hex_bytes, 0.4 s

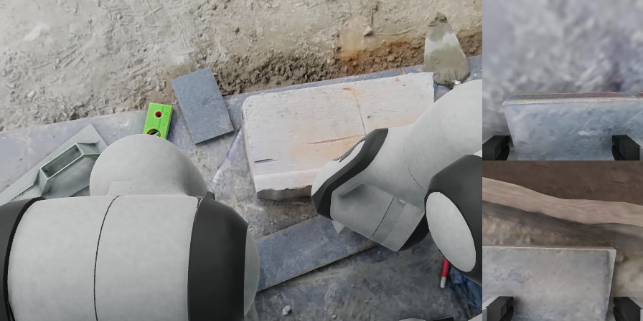R 260 1041 206, -7 98 -17, 93 12 36, 78. L -56 1041 91, 30 86 -40, 90 -12 42, 78. Camera 1059, 0 96 30, 100 0 0

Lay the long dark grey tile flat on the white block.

7FF73B81B80580080B0008038BD818800800800002
